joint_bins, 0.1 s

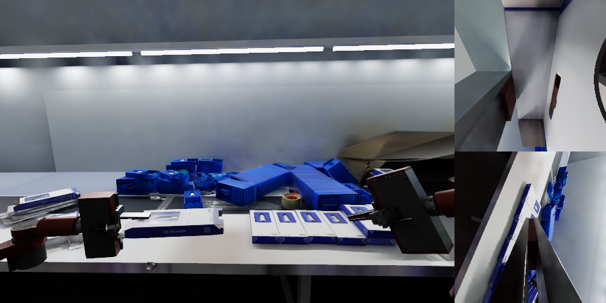R joints 165 -77 -73 -105 46 130 -100, 558 -314 176, 71 50 -50, 41 29 87, 0. L joints -148 -46 156 -85 21 -50 2, 592 211 154, 8 -100 0, 0 0 -100, 28. Torso joints 234. Base. Camera 70 0 432, 98 -1 -18, -1 -100 -1

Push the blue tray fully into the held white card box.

128 128 128 128 128 128 128 0 127 125 128 134 128 121 128 67 128 128 128 128
